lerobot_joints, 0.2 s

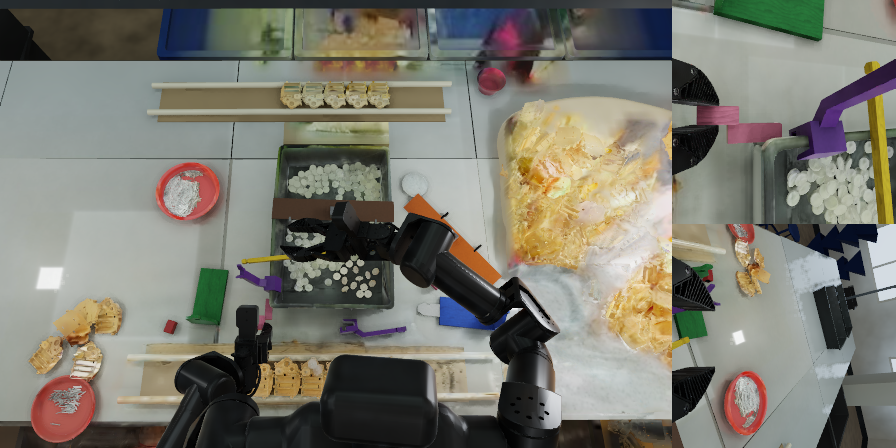R joints -43 -24 51 -108 -49 45 17, 432 166 319, 17 91 -39, 95 -25 -17, 50. L joints 39 38 1 -137 61 49 40, 255 261 80, 50 0 -87, -1 -100 0, 17. Camera 74 59 1389, 35 0 -94, 0 -100 0
{"right_j1.pos": -42.6, "right_j2.pos": -24.1, "right_j3.pos": 50.6, "right_j4.pos": -107.8, "right_j5.pos": -49.5, "right_j6.pos": 44.9, "right_j7.pos": 17.1, "right_grip.pos": 48, "left_j1.pos": 38.9, "left_j2.pos": 37.8, "left_j3.pos": 1.5, "left_j4.pos": -136.7, "left_j5.pos": 60.9, "left_j6.pos": 49.4, "left_j7.pos": 40.1, "left_grip.pos": 17}

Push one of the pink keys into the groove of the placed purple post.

{"right_j1.pos": -43.7, "right_j2.pos": -21.9, "right_j3.pos": 54.5, "right_j4.pos": -106.2, "right_j5.pos": -46.1, "right_j6.pos": 43.5, "right_j7.pos": 18.9, "right_grip.pos": 47, "left_j1.pos": 38.9, "left_j2.pos": 37.8, "left_j3.pos": 1.5, "left_j4.pos": -136.7, "left_j5.pos": 60.9, "left_j6.pos": 49.4, "left_j7.pos": 40.2, "left_grip.pos": 0}
